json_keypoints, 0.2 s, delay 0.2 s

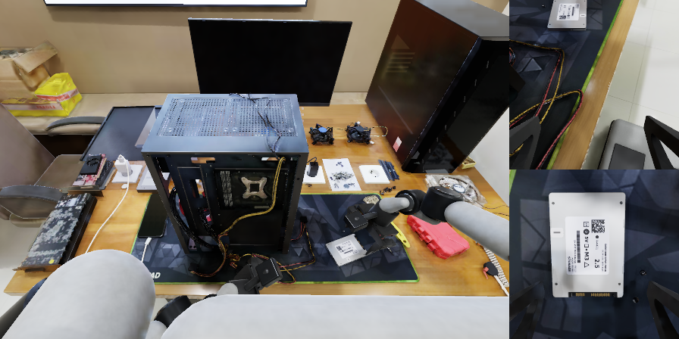R 427 -239 38, -13 32 -94, 93 36 0, 90. L 277 4 64, 30 -79 -54, -94 -35 0, 89. Base. Camera 64 57 689, 70 0 -72, 1 -100 0
{"right": {"points": [441.8, -277.2, 150.4, 375.4, -258.1, 38.0, 477.8, -219.1, 37.6]}, "left": {"points": [241.8, 97.8, 128.7, 226.3, -15.6, 63.4, 328.3, 22.6, 63.8]}, "base": [0.0, 0.0, 0.000]}

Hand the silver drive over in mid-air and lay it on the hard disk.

{"right": {"points": [437.1, -282.0, 143.4, 370.5, -263.9, 31.1, 472.7, -225.1, 29.9]}, "left": {"points": [241.9, 97.9, 128.7, 226.4, -15.5, 63.5, 328.4, 22.6, 63.7]}, "base": [-0.2, -0.3, 0.000]}
